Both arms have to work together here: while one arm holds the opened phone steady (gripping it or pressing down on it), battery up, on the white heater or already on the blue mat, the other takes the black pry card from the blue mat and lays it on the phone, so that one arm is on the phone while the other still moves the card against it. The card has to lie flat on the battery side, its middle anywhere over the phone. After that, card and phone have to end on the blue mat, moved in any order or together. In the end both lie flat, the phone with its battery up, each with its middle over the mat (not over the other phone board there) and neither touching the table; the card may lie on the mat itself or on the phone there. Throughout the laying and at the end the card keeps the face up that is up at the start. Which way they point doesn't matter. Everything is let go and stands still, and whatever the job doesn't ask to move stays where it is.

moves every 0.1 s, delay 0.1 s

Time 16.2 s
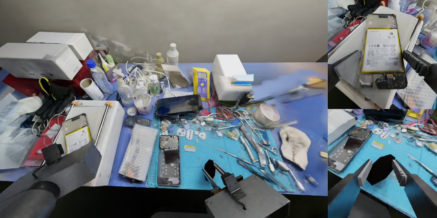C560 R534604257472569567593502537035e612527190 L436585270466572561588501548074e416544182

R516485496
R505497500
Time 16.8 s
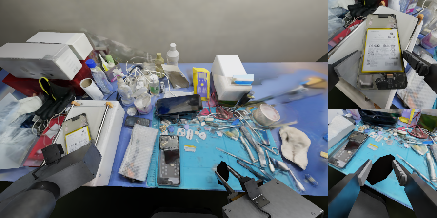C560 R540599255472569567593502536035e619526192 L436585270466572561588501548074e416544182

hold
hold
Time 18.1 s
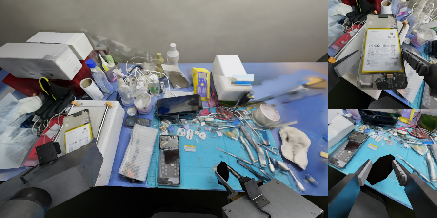C560 R540599255472569567593502536035e619526192 L443576269470572562591501542074e418543184

L513499498500508500490
L513500498500508500490
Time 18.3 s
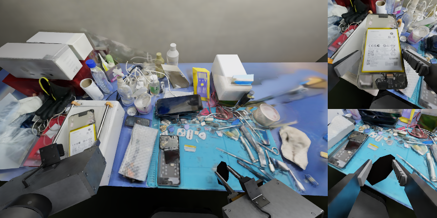C560 R540599255472569567593502536035e619526192 L446576268474572564593501536074e418543183

L514500498500509500490e502505490
L513500498500509500490e504506489
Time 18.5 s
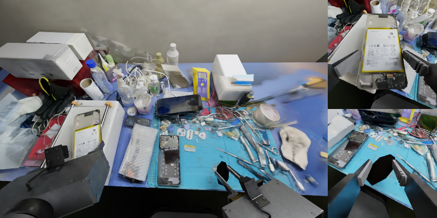C560 R540599255472569567593502536035e619526192 L449576268478572566596502530074e417544182

L514501497500508499490
L514502498500508499490
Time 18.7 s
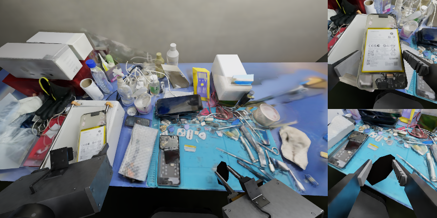C560 R540599255472569567593502536035e619526192 L452576267483572567597501523074e417545180

L513502498500508500490
L512501498500508500490e502504492
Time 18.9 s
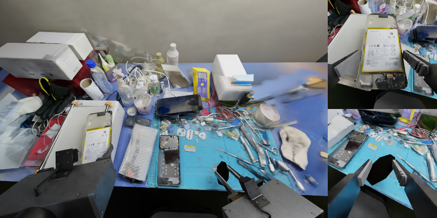C560 R540599255472569567593502536035e619526192 L455577267488573568599501517074e417545179

L513502498500508500490e504505490
L514504497500508500490
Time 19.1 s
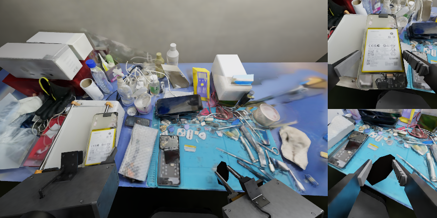C560 R540599255472569567593502536035e619526192 L457577266492573568599502510074e417546178

L514504498500509500490
L512504498500508500490
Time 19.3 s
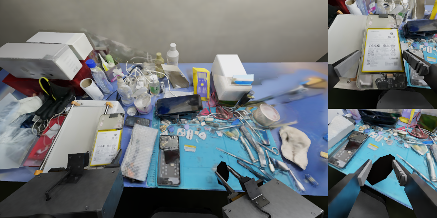C560 R540599255472569567593502536035e619526192 L461578265496573569600501504074e416546177

L512505498500508500490e502504491
L513505498500509500490e503504489
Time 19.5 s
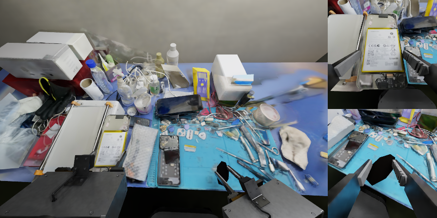C560 R540599255472569567593502536035e619526192 L463579265501573568600502497074e415547176

L513505498500508499490
L512505498500508499490
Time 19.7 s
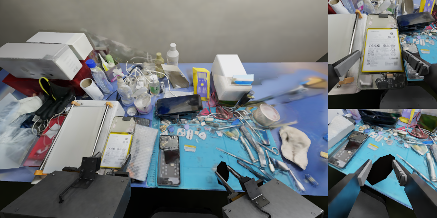C560 R540599255472569567593502536035e619526192 L466580264506573568600501491074e416547174

L512506498500508500490
L512507498500508500490e501503493
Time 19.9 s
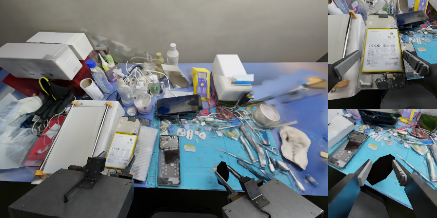C560 R540599255472569567593502536035e619526192 L469581264510573568599500485074e415547174

L512506498501509500490e502503492
L512506498500508499490
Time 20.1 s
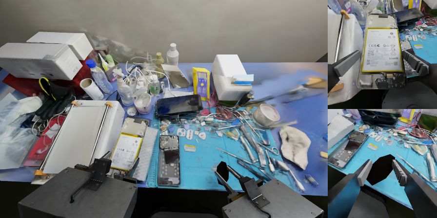C560 R540599255472569567593502536035e619526192 L472582263515572567597501478074e414548173

L512507498500508500490
L512507499500508500490
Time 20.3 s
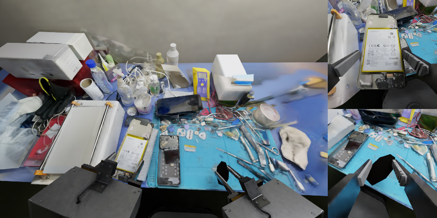C560 R540599255472569567593502536035e619526192 L474584263519572566596500472074e413548172

L512507499500509500490e500501497
L511506498500508500490e502502496
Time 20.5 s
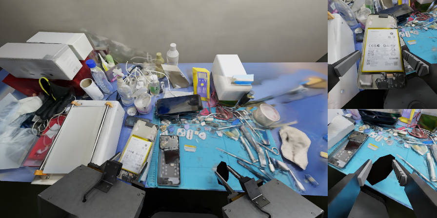C560 R540599255472569567593502536035e619526192 L477585262524572565594500465074e413548173

L512506497500507499490
L512506498500509500490
